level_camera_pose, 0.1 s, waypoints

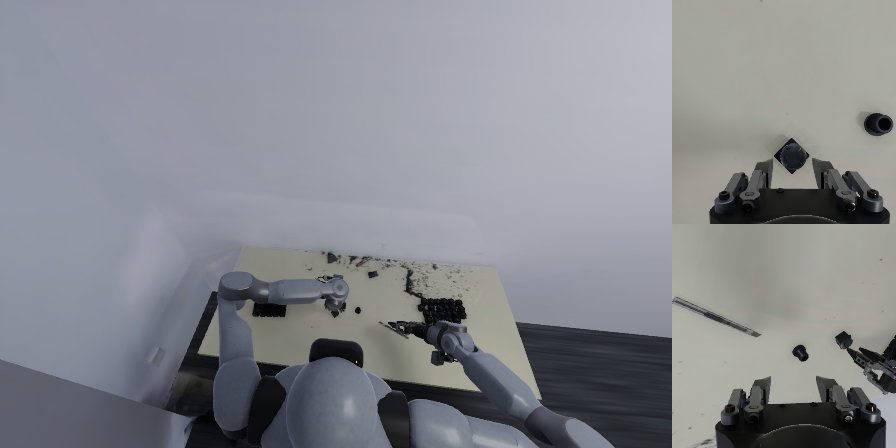R 281 1116 428, -52 70 49, -86 -45 -25, 49. L 37 1211 518, 3 99 17, 99 0 -16, 41. Camera 1266, 3 76 65, 100 -3 0
R570779357448570549414455475049 L509803380503599517599500484041

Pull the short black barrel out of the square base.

R570779357449571549414455475050 L509804380503598517599500485036
